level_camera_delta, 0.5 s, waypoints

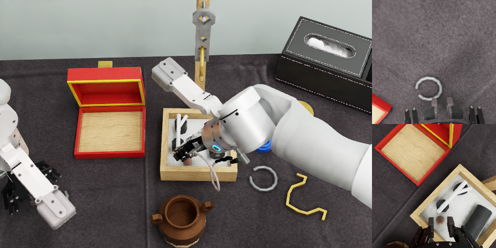R -1 762 460, -35 86 36, 72 0 70, 23. L -275 788 367, 2 100 -2, -71 0 -70, 17. Camera 838, 0 83 56, 100 0 0

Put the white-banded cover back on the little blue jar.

R500481440500500500539 L500500500500500500501
